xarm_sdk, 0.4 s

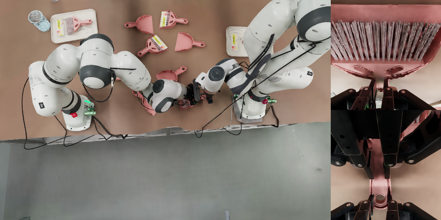R 8 -266 18, 0 -9 -100, 100 2 0, 24. L 6 -209 34, 3 -68 -73, 100 4 0, 18. Camera -315 8 1161, 22 -1 -98, -7 -100 -1
right.set_servo_cartesian([7.8, -265.9, 18.2, -180.0, 5.0, 91.4])
right.set_gripper_position(228)
left.set_servo_cartesian([6.1, -209.0, 33.6, 179.8, 42.8, 91.9])
left.set_gripper_position(168)

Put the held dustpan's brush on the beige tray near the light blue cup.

right.set_servo_cartesian([7.7, -265.9, 18.0, -180.0, 5.0, 91.4])
right.set_gripper_position(0)
left.set_servo_cartesian([6.3, -201.5, 70.3, 179.8, 42.8, 91.9])
left.set_gripper_position(0)
